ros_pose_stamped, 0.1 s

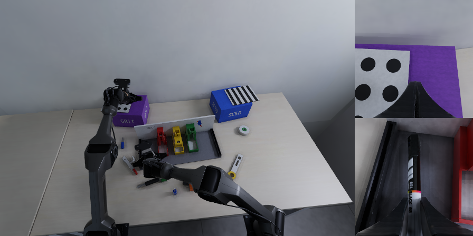R 346 162 31, 62 15 -77, 25 -97 1, 13. L 629 256 170, 63 -9 -77, -13 -99 1, 0. Camera -77 17 874, 62 -1 -79, -6 -100 -3
right_pose: {position: {x: 0.3461, y: 0.1615, z: 0.0307}, orientation: {x: -0.933, y: -0.121, z: -0.337, w: 0.036}}
right_gripper: {position: 0.0133}
left_pose: {position: {x: 0.6287, y: 0.2555, z: 0.1702}, orientation: {x: 0.938, y: -0.061, z: 0.340, w: 0.026}}
left_gripper: {position: 0.0000}

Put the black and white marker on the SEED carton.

right_pose: {position: {x: 0.3460, y: 0.1618, z: 0.0538}, orientation: {x: -0.933, y: -0.111, z: -0.339, w: 0.040}}
right_gripper: {position: 0.0000}
left_pose: {position: {x: 0.6288, y: 0.2556, z: 0.1702}, orientation: {x: 0.938, y: -0.061, z: 0.340, w: 0.026}}
